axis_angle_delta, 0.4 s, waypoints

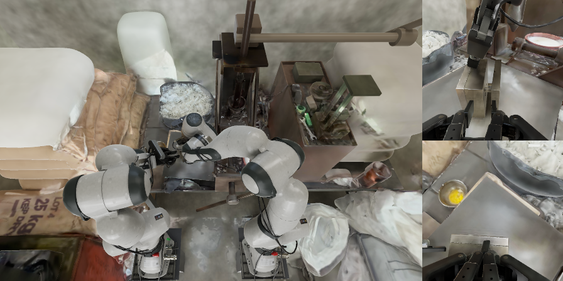R 507 118 200, 28 19 -94, 54 -84 -1, 0. L 440 178 172, 47 -72 -51, -84 -55 0, 32. Camera -171 -8 1266, 54 -1 -84, -1 -100 0

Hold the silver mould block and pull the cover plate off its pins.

right position: -1.0 -0.6 -2.2; rotation: -0.54 0.84 -0.01 2.1; gripper: 0.0
left position: -2.1 -0.8 -0.6; rotation: -0.65 -0.47 -0.59 0.9; gripper: 2.4
